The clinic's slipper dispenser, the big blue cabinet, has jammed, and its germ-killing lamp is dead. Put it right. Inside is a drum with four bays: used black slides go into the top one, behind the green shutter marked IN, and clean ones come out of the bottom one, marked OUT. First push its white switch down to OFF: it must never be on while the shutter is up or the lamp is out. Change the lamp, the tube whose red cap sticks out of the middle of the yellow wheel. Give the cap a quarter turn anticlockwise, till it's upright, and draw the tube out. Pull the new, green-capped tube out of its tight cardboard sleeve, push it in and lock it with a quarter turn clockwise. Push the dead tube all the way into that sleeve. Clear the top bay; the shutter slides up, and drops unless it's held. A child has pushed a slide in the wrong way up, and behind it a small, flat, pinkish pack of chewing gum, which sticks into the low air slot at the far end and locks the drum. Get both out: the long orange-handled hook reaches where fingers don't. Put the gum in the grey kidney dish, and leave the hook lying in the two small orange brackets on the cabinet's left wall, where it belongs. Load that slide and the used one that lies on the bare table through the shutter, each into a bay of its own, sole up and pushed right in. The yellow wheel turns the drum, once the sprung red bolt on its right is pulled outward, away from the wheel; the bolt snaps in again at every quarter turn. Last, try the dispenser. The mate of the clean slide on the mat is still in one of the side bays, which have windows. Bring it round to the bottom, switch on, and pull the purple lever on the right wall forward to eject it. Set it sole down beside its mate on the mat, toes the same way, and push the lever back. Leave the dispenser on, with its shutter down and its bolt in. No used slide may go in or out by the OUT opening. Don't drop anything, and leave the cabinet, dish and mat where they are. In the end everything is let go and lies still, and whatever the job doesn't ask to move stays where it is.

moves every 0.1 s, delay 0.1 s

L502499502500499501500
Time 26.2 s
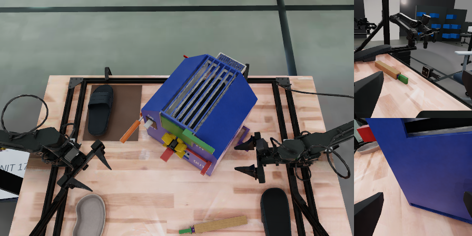C565 R549731318406535503513526596080 L439709294581499442442495419080

L506498507499495503500
L511497514499489507500
L517495521498484510500
L521494528498479513500
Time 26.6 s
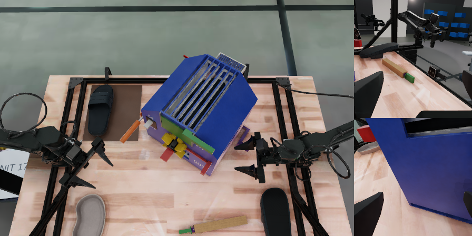C565 R548730318406535503513526596080 L443707299588505452453490412080

L524493534498476514500
L525494538499474514500
L525495541501472514500
L524495541502471514500
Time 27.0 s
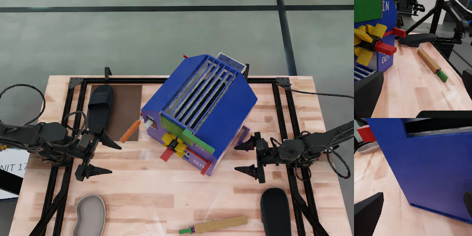C565 R548730318406535503513526596080 L452704313596522485489484402080

L522496542503470513500
L519497539504472512500
L517496536505474510500
L514497531506478509500
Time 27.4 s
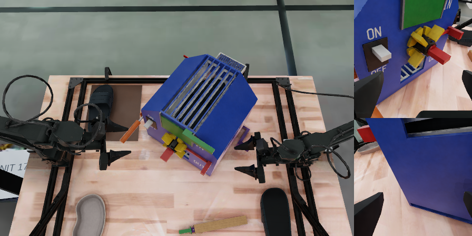C565 R548730318406535503513526596080 L461703328589539524529492405080

L510497525505482507500
L507497518504486504500
L504499510503492503500
L502500505502496501500
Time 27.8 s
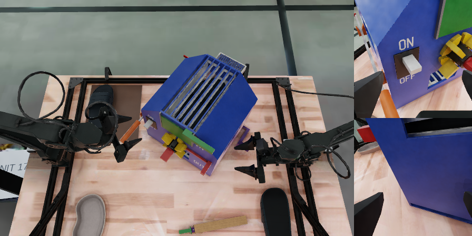C565 R548730318406535503513526596080 L464702336580542543548500412080

hold
hold
hold
hold
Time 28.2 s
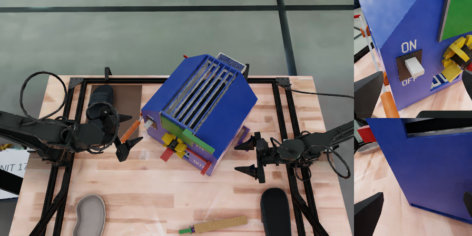C565 R548730318406535503513527596080 L464702336579542544548501412080

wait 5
L503502503499500500460
L507503505500500501460
L509503507500500500460
L510502507500500500460
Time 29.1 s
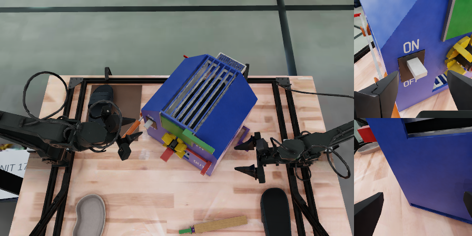C565 R548730318406535503513527596080 L466703338579543544548501412036

L510503507500500500464
L509503506500500500479
L509502506
L509502507
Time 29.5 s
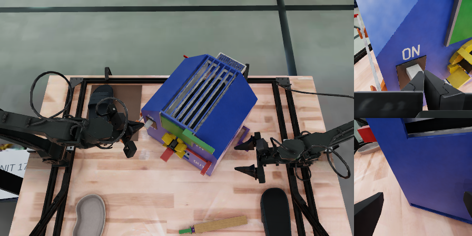C565 R548730318406535503513527596080 L470705341579543544549501413000

L508506506
L506511504
L503514501
L501515500
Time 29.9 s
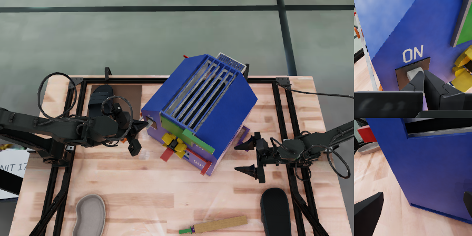C565 R548730318406535503513527596080 L472708342579543544549501413000

L501515500
L501510500
L500510499
L500512499
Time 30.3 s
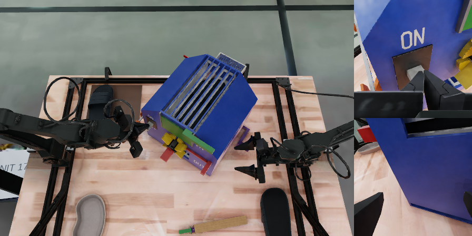C565 R548730318406535503513527596080 L473713342579543544549500413000

L500516500
L500511500
L500505501
L500502500
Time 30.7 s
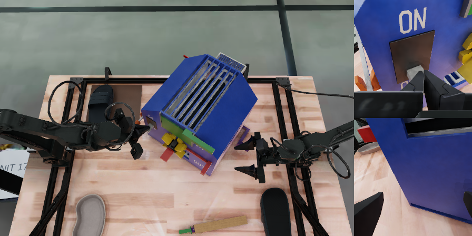C565 R548730318406535503513527596080 L473716342579542544549500413000

hold
hold
L498495490498497503540
L496489481496493505540
L495484476495491506536
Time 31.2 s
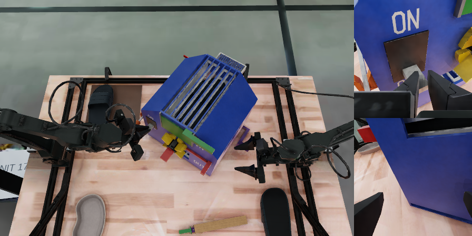C565 R548730318406535503513527596080 L472715338575547546552501414028

L496483478495491506516
L496483477495492506505
L495484477495492506500
L497489487497494503500
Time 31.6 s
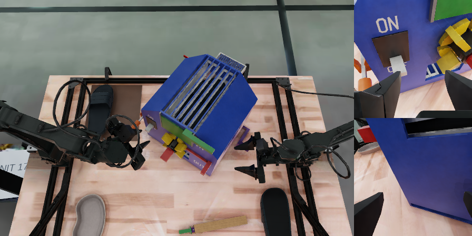C565 R548730318406535503513527596080 L470709329565556551561501421044

L499496495
hold
hold
hold
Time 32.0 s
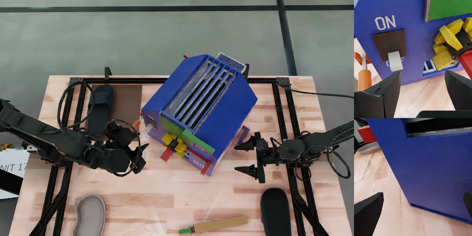C565 R548730318406535503513527596080 L470708328563557553564501423044

hold
L502499499499500500500
L508499494497498502500
L515499488495495503500
L520501483494492504500
L523503480494490505500
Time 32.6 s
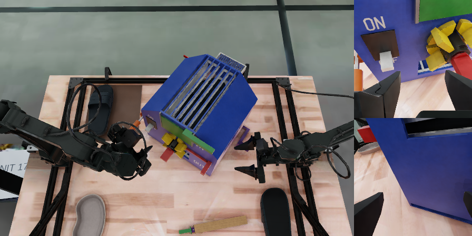C565 R548730318406535503513527596080 L475708324557562553568500427044

L523506478494489505500
L522508479495489504500
L518509481496490503500
L513508484497492503500
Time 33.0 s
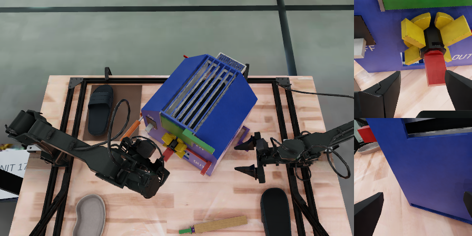C565 R548730318406535503513527596080 L483711315545569557579500438044

L508506490498495502500
L503503495
hold
hold
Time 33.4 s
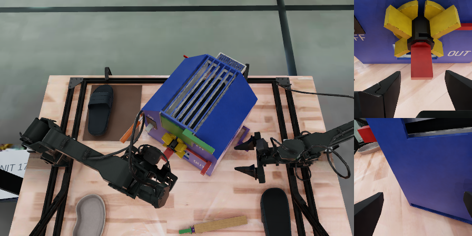C565 R548730318406535503513527596080 L485712313541571558581500442044

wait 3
R500500499
R498499495500499498500
R496498490501497496500
R494497486501496495500
R493497481502495493500
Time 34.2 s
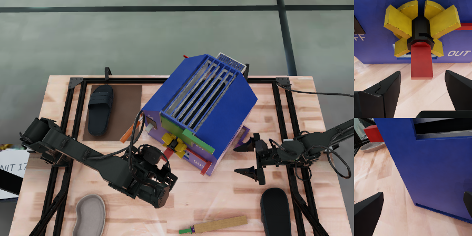C565 R547729314408538499510526596080 L485712313541571558581500442044

R491498476503494492500
R489500472503493491500
R488503467504493491500
R487506462505492491500
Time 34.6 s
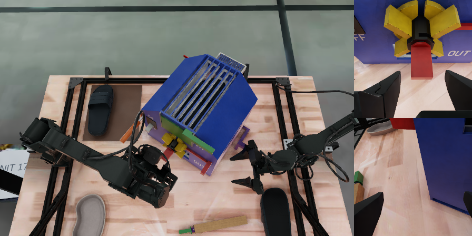C565 R543730303414551493504520598080 L485712313541571558581500442044

R487509458506492491500
R489514457507492491500
R491518454507492491500
R494521455507493492500
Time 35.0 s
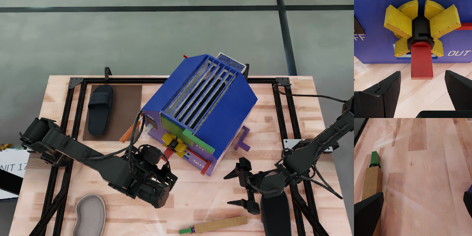C565 R539736285423562488494511599080 L485712313541571558581500442044

R497523457507493493500
R500525461507493494500
R501524466506494495500
R501520473505496497500
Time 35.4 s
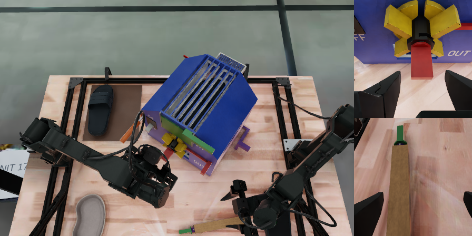C565 R538745270430570488485503599080 L485712313541571558581500442044

R502516480504497497500
R502510488502498498500
R501504495
hold
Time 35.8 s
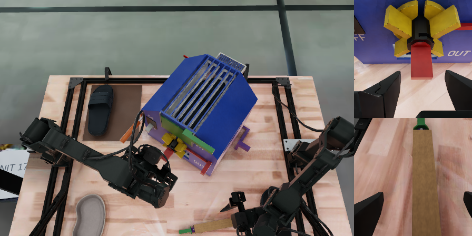C565 R539750264432572488482500598080 L485712313541571558581500442044

hold
hold
hold
R494504500501500500472 L502504503
R489507500500501500472 L504507506
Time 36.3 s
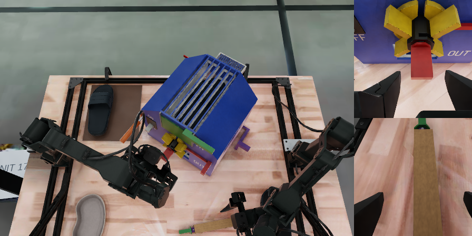C565 R538750264432572488483500598070 L485713313541571558581500442044

R488508499500501500483 L506508508
R488509499 L506508507
R488508499 L506508507
R488508499 L506508507
